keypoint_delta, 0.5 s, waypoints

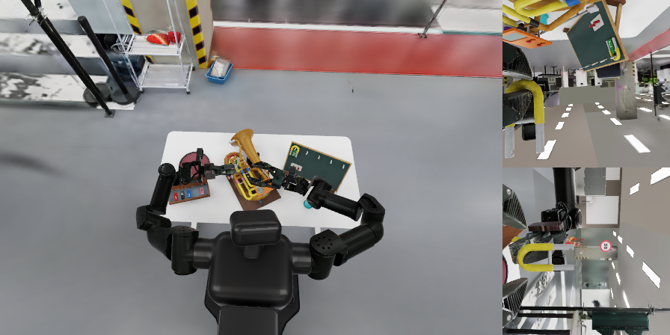R -14 1107 568, -95 -5 29, 29 0 96, 61. L -70 1136 593, 100 2 9, 3 -100 -5, 14. Camera 1415, -1 88 47, 100 1 0

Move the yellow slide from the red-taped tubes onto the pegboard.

R500500500501500504499500496 L518502489500514501501486499
